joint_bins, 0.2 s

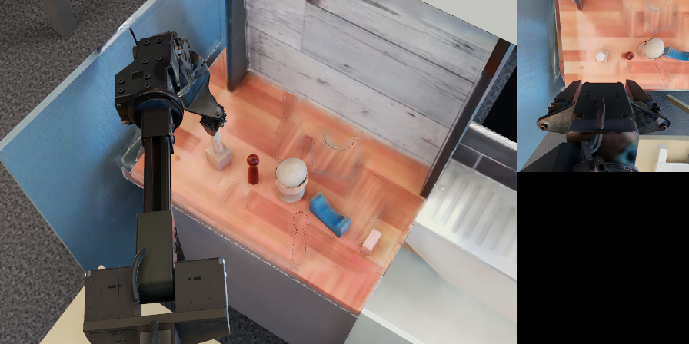R joints 40 6 8 -8 66 40, 277 208 202, 22 1 -98, 3 -100 0, 52. Camera -17 -84 897, 36 24 -90, 56 -83 0

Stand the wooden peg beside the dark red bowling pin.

done
